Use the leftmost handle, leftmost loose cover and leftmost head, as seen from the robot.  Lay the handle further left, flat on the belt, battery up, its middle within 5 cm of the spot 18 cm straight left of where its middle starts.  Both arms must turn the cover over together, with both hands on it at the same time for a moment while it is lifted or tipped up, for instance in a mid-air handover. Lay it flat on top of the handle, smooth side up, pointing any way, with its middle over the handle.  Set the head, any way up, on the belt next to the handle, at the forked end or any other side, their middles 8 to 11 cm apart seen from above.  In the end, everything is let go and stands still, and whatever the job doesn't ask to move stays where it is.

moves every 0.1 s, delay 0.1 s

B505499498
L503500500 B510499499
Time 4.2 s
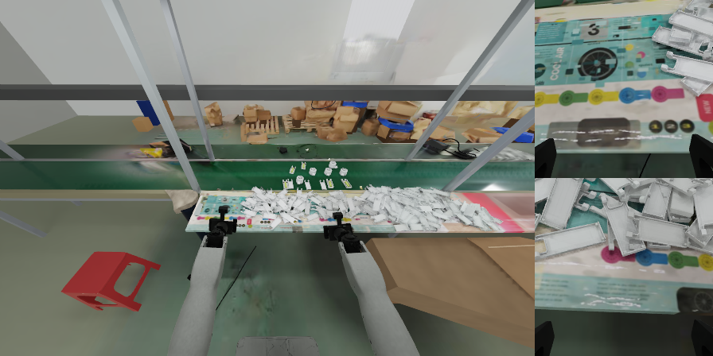C542 R593688361510564576599485500089e582654211 L444681367492559580599513501089e454654215 E500542

R499499502 L503500500 B515498500
R499498502 L502500500 B518498500
R500499501 B519497500
B519497500
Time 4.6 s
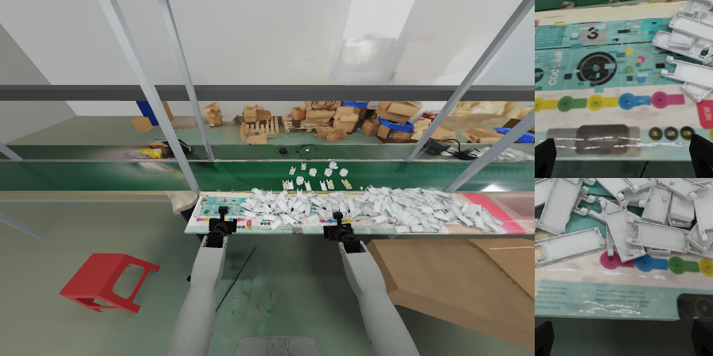C542 R591689361510564576599485500089e580655211 L443682367492559580599513500089e452655215 E500542

B520496500
B520496500
B520496500
B520496500
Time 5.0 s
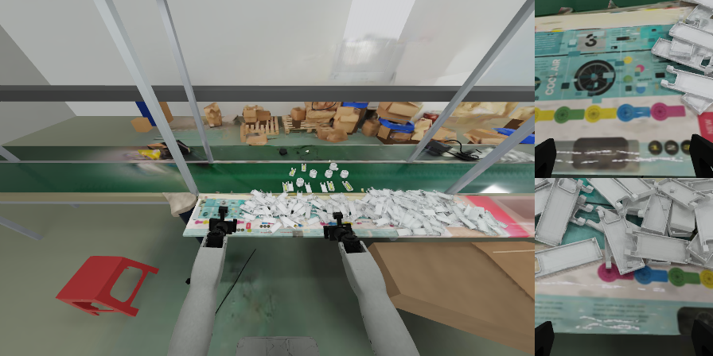C543 R594691363509564576599485501089e586657213 L445683367491559580599513502089e457657215 E500542

B519497500
B519497500
B519497500
B520496499
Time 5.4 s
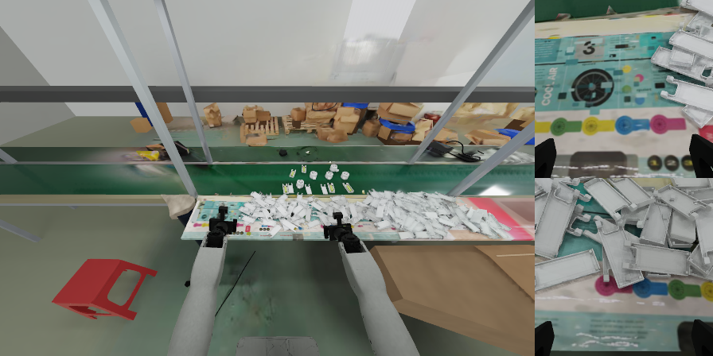C542 R594690361510564576599485500089e583656211 L445683367491559580599513501089e455656215 E500542

B520496500
B520496500
B520496500
B520496500
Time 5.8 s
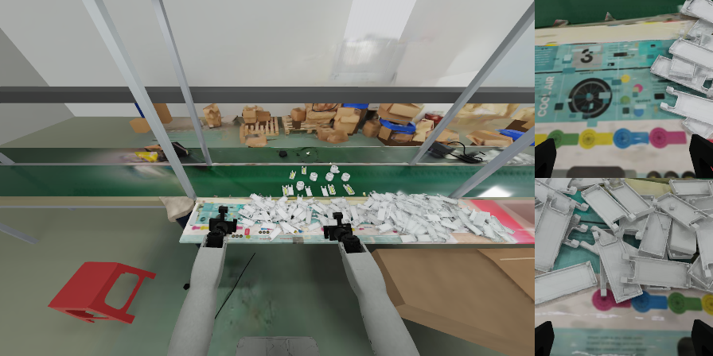C542 R589689358510564576599485500089e579655209 L441682365492559580599513501089e450655213 E500542

B519496500
B519496500
B519497500
B520497500
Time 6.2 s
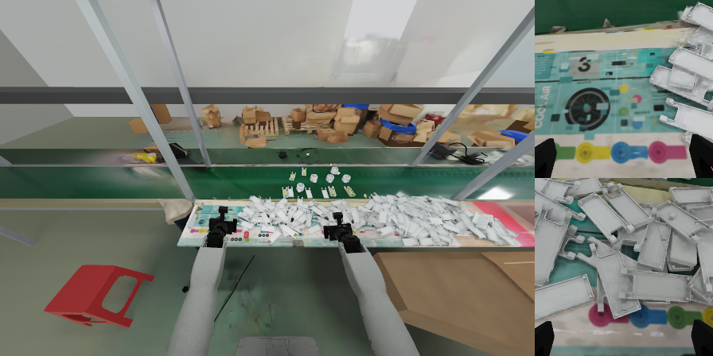C543 R590693357510564576599485500089e578659208 L441686364492559580599513500089e450660212 E500542

B520497500
B520496500
B520496500
B519496500
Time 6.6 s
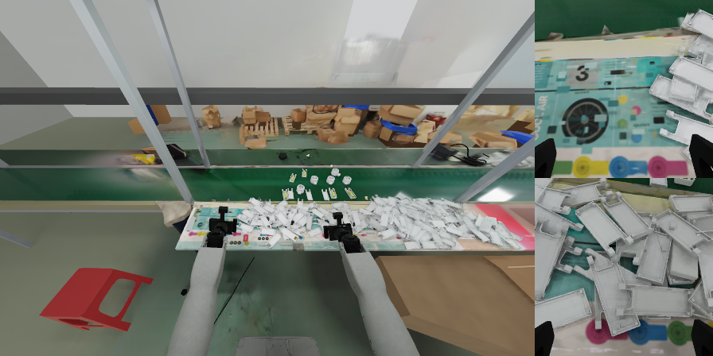C542 R592688360509564576599485501089e583654211 L443681364491559580599513502089e454654213 E500542

B519496500
B519496500
B520496500
B520497500
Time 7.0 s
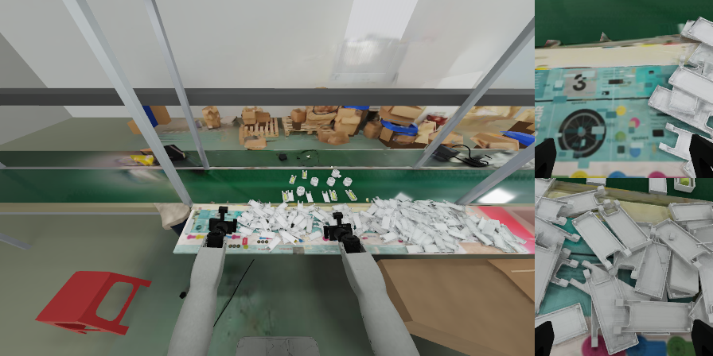C542 R590691359510564576599485500089e580657209 L442684365491559580599513501089e452657213 E500542

B520497500
B520497500
B519496500
B519496500
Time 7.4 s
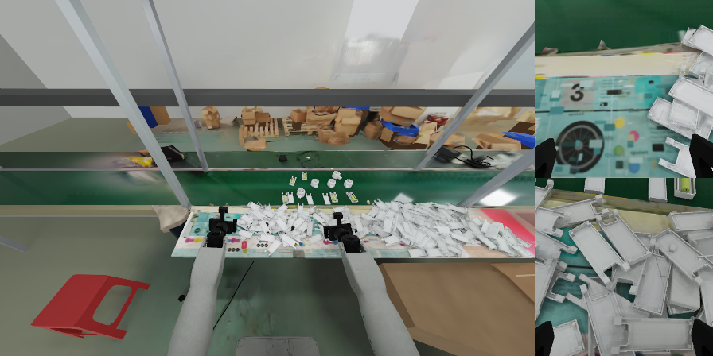C542 R594686362509564576599485502089e586652212 L446679365490559580599513502089e458653214 E500542

B519496500
B520496500
B520496500
B520496500
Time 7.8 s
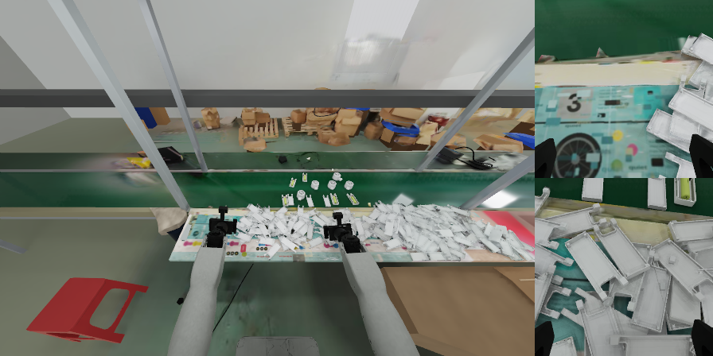C543 R591691358510564576599485500089e581657208 L442684363491559580599513501089e452657211 E500542

B520497500
B520497500
B519497500
B519496500
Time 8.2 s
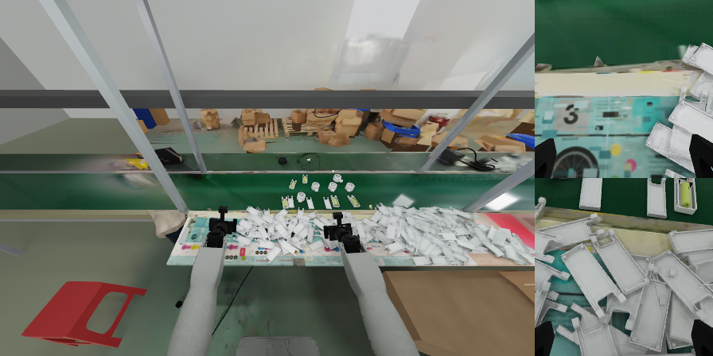C542 R595690359510564576599485500089e585656209 L447683365492559580599513501089e456657213 E500542

B519496500
B520496500
B520496500
B520496500
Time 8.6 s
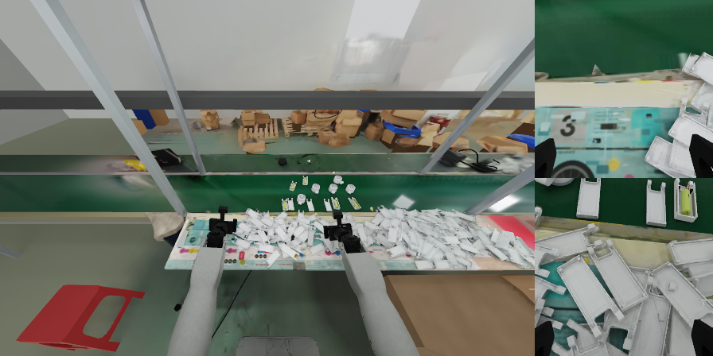C542 R591689361509564576599485501089e582655211 L443682366491559580599513502089e453655214 E500542

B520496500
B519497500
B519497500
B519497500
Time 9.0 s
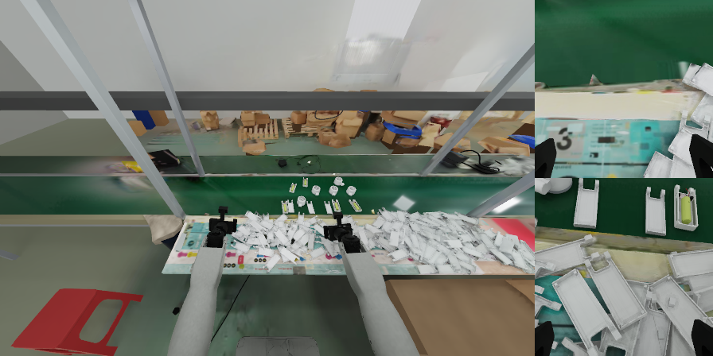C542 R592686361510564576599485500089e582652211 L443679366491559580599513501089e453652214 E500542

B520496500
B520496500
B520496500
B520496500
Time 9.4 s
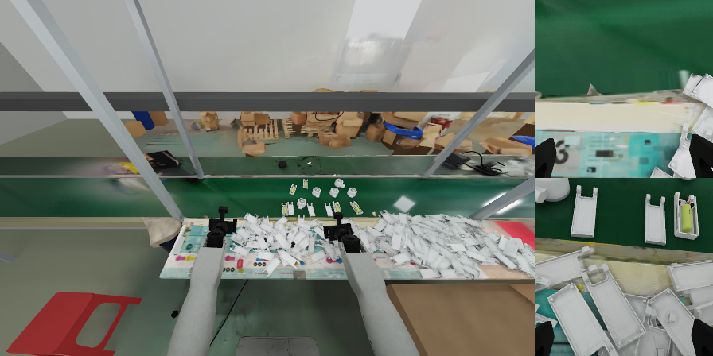C542 R592689363509564576599485502089e584655213 L443682366490559580599513502089e455655215 E500542

B520496500
B519496500
B519496500
B519497500
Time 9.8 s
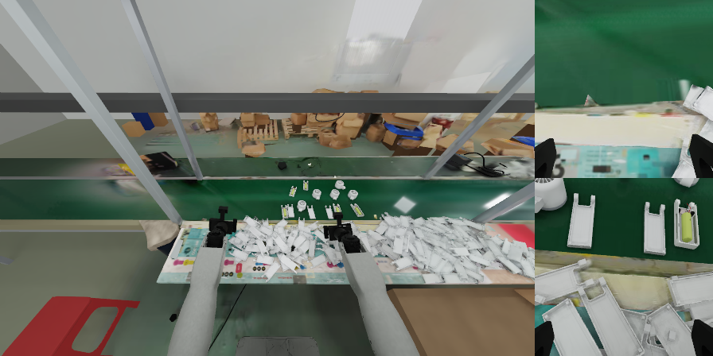C542 R589688361509564576599485501089e580654211 L441681365491559580599513502089e452654214 E500542

B520497500
B520497500
B520496500
B520496500
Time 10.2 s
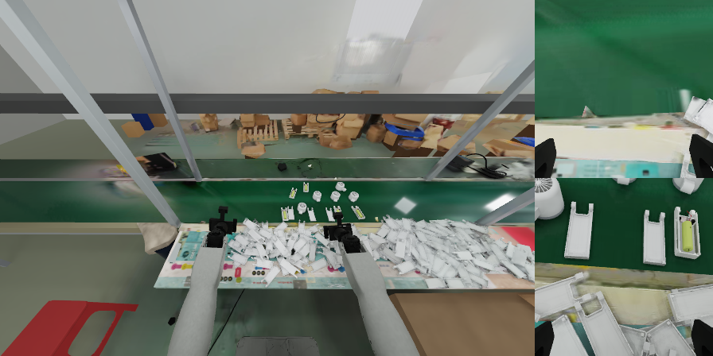C542 R591689359509564576599485502089e583655209 L442682363490559580599513502089e454655211 E500542

B519496500
B519496500
B519496500
B520496500
